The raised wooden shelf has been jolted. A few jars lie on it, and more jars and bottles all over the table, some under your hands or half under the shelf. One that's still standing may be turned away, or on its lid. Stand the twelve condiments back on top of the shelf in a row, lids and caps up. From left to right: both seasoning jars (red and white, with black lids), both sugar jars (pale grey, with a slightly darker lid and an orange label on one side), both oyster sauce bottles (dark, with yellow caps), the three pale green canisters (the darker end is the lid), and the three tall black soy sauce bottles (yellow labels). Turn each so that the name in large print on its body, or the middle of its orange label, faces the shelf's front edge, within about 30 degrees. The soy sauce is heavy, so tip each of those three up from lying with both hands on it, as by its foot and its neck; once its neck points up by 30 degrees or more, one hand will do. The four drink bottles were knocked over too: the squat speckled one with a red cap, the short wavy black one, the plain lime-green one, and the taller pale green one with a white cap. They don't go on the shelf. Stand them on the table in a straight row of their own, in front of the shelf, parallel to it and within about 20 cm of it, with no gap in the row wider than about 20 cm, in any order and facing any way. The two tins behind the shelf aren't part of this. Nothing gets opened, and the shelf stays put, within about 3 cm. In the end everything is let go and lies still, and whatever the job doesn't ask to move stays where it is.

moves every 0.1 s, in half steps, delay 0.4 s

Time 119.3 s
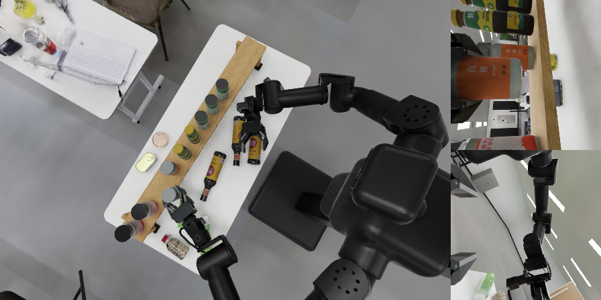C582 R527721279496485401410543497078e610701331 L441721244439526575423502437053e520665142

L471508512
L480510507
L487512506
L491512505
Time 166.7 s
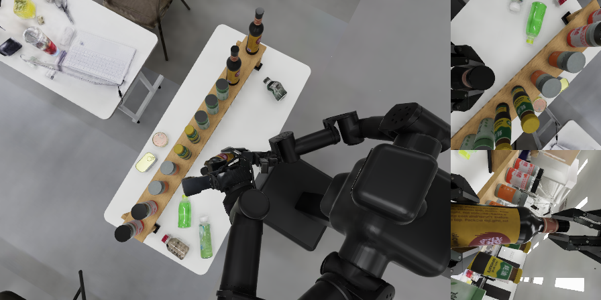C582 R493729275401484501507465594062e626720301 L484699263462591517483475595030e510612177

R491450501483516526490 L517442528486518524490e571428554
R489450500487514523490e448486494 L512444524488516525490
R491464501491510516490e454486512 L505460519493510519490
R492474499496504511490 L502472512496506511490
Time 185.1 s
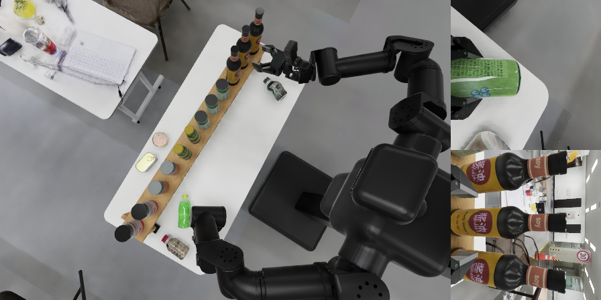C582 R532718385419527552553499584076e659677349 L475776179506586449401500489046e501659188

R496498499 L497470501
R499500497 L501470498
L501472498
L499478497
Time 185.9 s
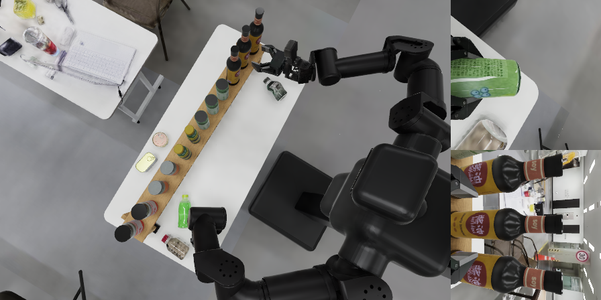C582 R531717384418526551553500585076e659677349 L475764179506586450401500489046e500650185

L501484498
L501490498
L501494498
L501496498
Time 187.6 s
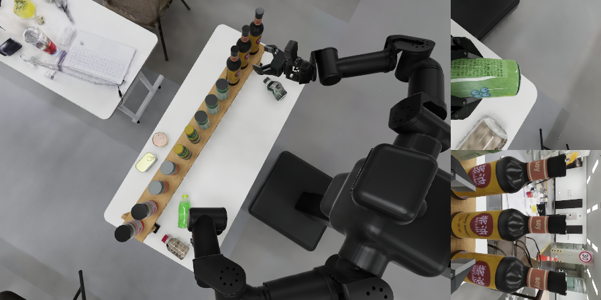C582 R533719383419530550553501585091e660676350 L476760182506588452401501489046e500646183

R528528490486504481500 L514498577525502502490
R517514496492502488500 L509498547514502502490
R515512495492502488500 L509498547514502502490
R523522492487504484500 L515498564521502502490
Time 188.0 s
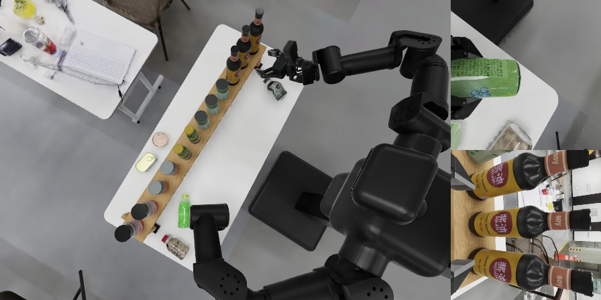C582 R537724381424544549555503583093e661672351 L479760193505593464401502490046e501644181

R525524491486502481500 L516496578523502501490
R516512498492502488500 L509498547514502502490
R513510499492502488500 L509498547514502502490
R522522494487504484500 L516500562520500499490
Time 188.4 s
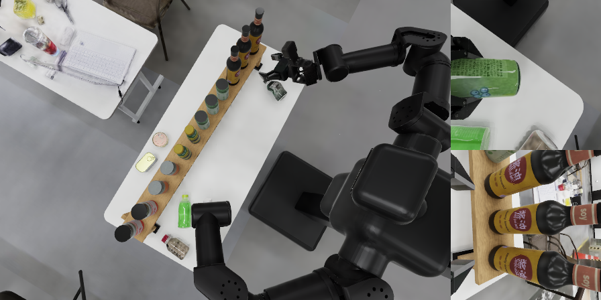C582 R542730379431557545557504582093e662669351 L482759205504597476400502491046e501643179

R523522496486504481500 L519498577523502501490
R513510499492502488500 L513500544514502502490
R511508500491504490500 L513500544515502500490e501514487
R520520493485504483500 L514500562523500501490
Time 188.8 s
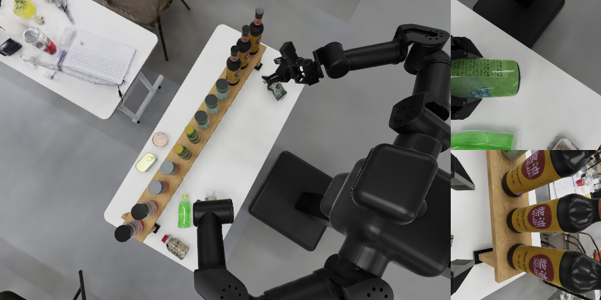C582 R547735376439568540559505581093e661667352 L484759216503599489400502492046e501644178

R519520495485504483500 L519498570525502502490
R517518496486504481500 L521498567526502500490
R520522493483504478500 L518498572528502500490
R514518493485504483500 L515498558523502501490
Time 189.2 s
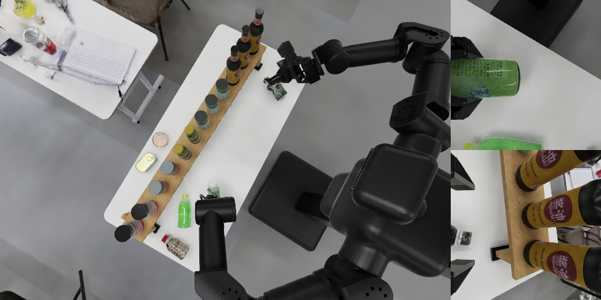C582 R551739375448578535561505579093e660668353 L487759228502600502400502494046e501645176

R513518494485504483500 L517498561525502502490
R519522490482504480500 L516498567528502500490
R513516494485504483500 L518500557524502499490
R513516494484504481500 L517498559526502500490
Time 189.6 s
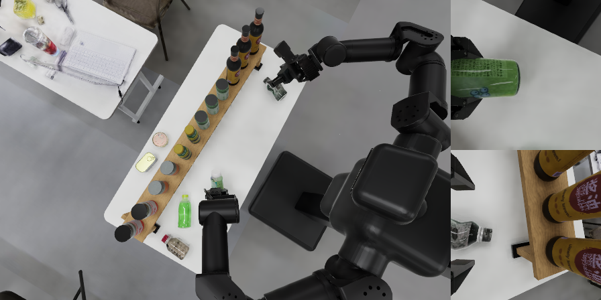C582 R556744373462589526564505577093e656670353 L491758242502598521400503496046e502648174

R516520493481504477500 L519498566530502501490
R508514497484502485500 L516500552523500501490
R506512496483504483500 L516500547526500500490
R514514493478506474500 L515498560534502501490
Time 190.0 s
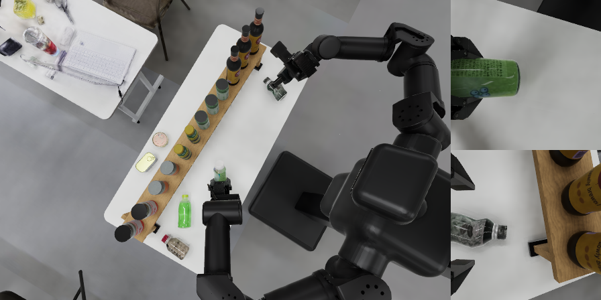C582 R561749370476596516567504574093e651673353 L494757255502592539400503498046e502651172

R509514493477506471500 L517500554537502500490
R508512497477506471500 L514502545537502500490e514552482
R507512494476504473500 L510504539534502501490e515554484
R507512494476504473500 L510506539535500499490
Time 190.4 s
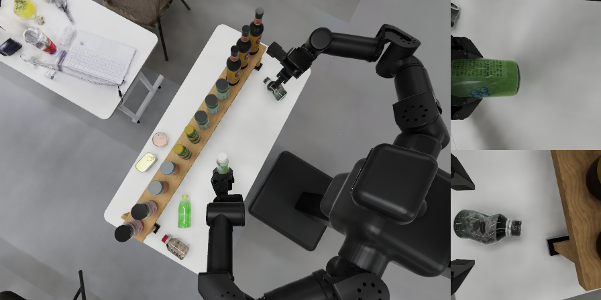C582 R565752369492600503569503572093e642676353 L497756267502582557400502500046e503656171

R498506499487504484500 L511516532530500499490
R492500503e480478507 L510526523522502500490
R497496503e499472513 L507520514512500498490
R503494510 L501518507
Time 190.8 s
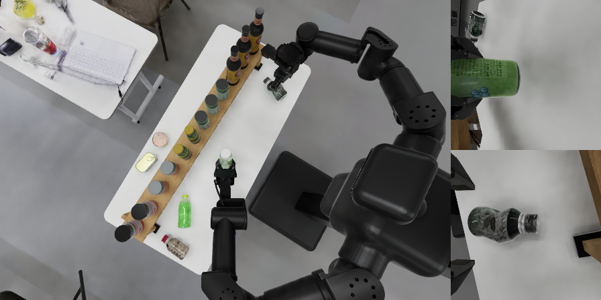C582 R569756367514598485572501569093e628679353 L499755278503563577400501503046e505665168

R499496504 L500518506504500501490
L499518504
Re501480509 L499516502
Re500476511 L500514504
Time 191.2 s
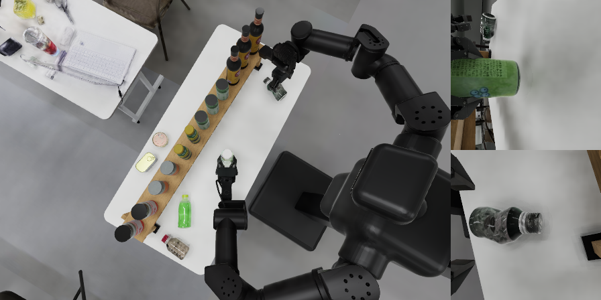C582 R568757366518597481573500568093e621676353 L501759282503552585400501503046e507673170

R501494507 L502514505503500499490
L500514504
L499510502
L500502504
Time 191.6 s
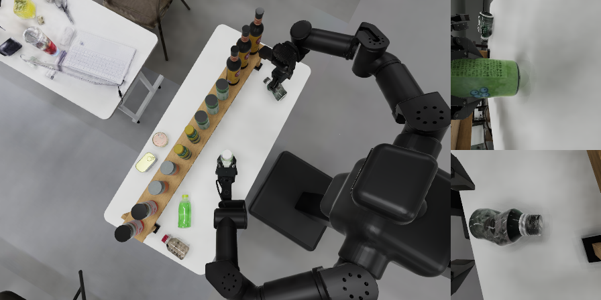C582 R568757366518596481573500568093e621675353 L501762282503551586400500503046e508675171

hold
hold
hold
hold
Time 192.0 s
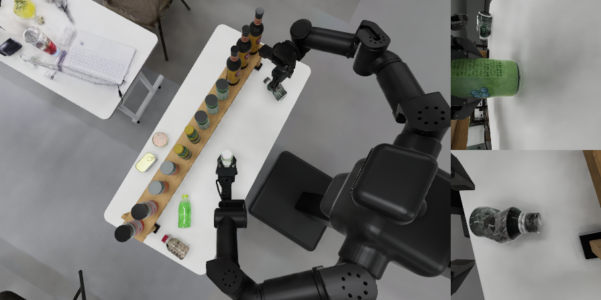C582 R568756367518597481573500568093e621673354 L501764282503551586400500504046e508677173

hold
hold
R501510496 L501500498500500500537
R502520494500502500500 L502498494500500500537
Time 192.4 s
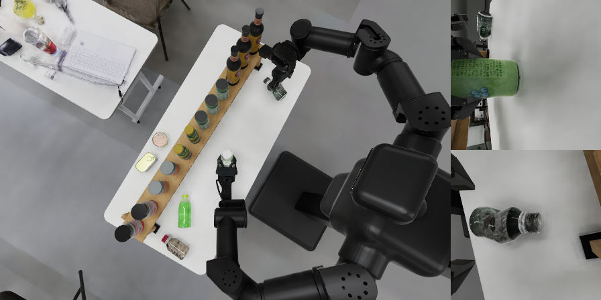C582 R568756367518597481573500568093e621673354 L501764283503550586400500504046e508677173

R507542488500504500500 L502498494500500500527
R508558480500504500500 L500498496500500500509
R512564477 L500496494
R511564478498502499500 L500492489
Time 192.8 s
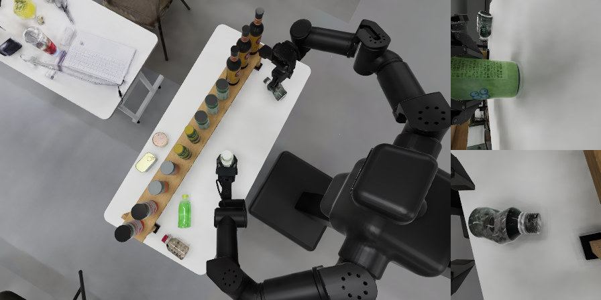C582 R568757366517597481574500568093e621674354 L501764283503550586400500504064e508677173

R509554484 L499482476
R510542487 L499474465
R504526491 L497468454
R502516494 L499464450
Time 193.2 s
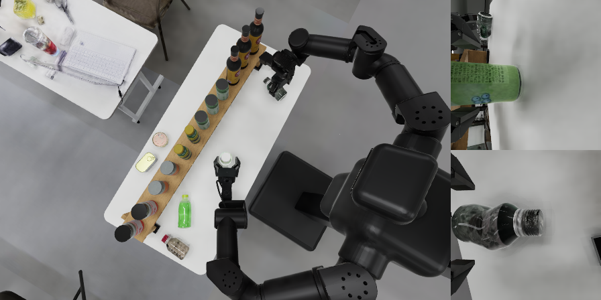C582 R570768364516597481575500566093e622677352 L501764282503550586400500504082e508677171

R501508498500500500460 L497462447
R503504499500500500460 L497462447
R501502498500500500463 L499476470
R501502498500500500476 L499492493
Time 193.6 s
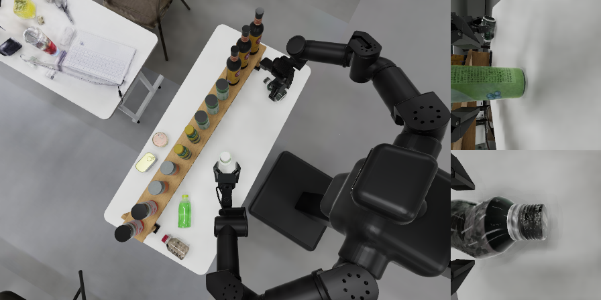C582 R571775362517597481576500565093e621680351 L501759274503550586400500503082e509672164

R501502498500500500476 L504498501
R500502500500500500476
R502492501
R502484501
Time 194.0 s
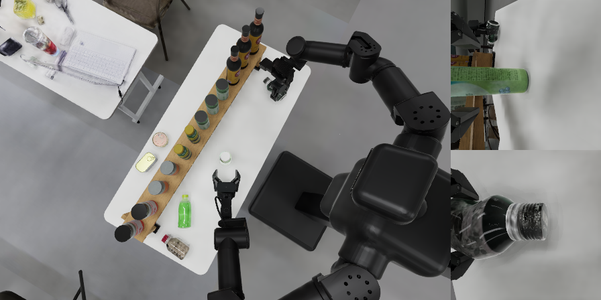C582 R571776361516597481576500565070e620681351 L500753266503550586400500503082e511667156

R500464500
R497452501
R498462506
R498470506
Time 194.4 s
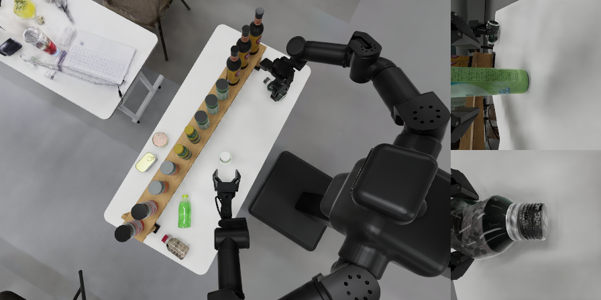C582 R571775361517597480576500565070e621680351 L500753266503550586400500503082e511667156

R497470503
R496470505
R496476505
R497480503
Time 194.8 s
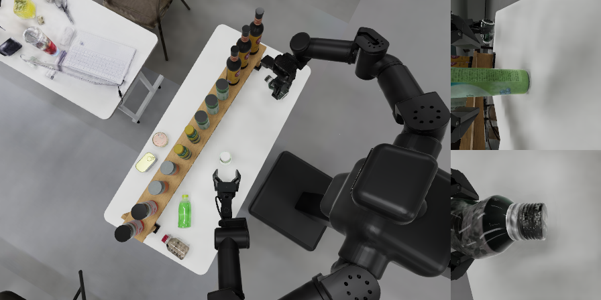C582 R571768361517597480576500565070e625678353 L500753266503550586400500504082e511667156

R497484503
R497484503
R497482503
R497480503
